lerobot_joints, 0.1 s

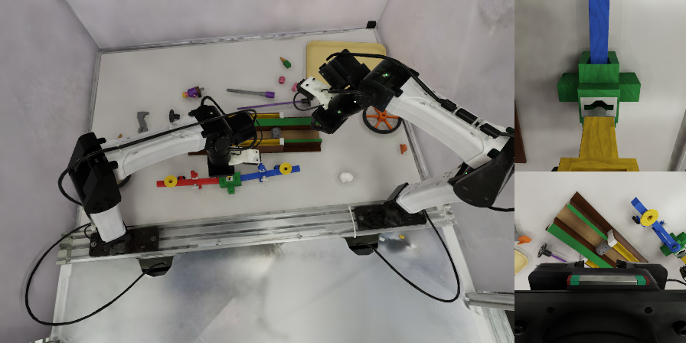R joints 41 82 80 -67 -3 0, 233 -186 221, 23 28 -93, -67 74 5, 39. L joints -63 110 91 -73 -1 26, 163 86 117, 0 4 -100, -100 -2 0, 37. Camera -145 5 885, 36 -2 -93, -9 -100 -2
{"right_j1.pos": 41.0, "right_j2.pos": 81.7, "right_j3.pos": 80.1, "right_j4.pos": -67.1, "right_j5.pos": -3.1, "right_j6.pos": -0.2, "right_grip.pos": 42, "left_j1.pos": -63.2, "left_j2.pos": 110.2, "left_j3.pos": 91.1, "left_j4.pos": -72.9, "left_j5.pos": -0.5, "left_j6.pos": 26.3, "left_grip.pos": 39}

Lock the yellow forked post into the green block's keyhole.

{"right_j1.pos": 41.0, "right_j2.pos": 81.7, "right_j3.pos": 80.1, "right_j4.pos": -67.1, "right_j5.pos": -3.1, "right_j6.pos": -0.2, "right_grip.pos": 42, "left_j1.pos": -63.2, "left_j2.pos": 108.7, "left_j3.pos": 89.1, "left_j4.pos": -70.6, "left_j5.pos": -0.2, "left_j6.pos": 26.9, "left_grip.pos": 0}
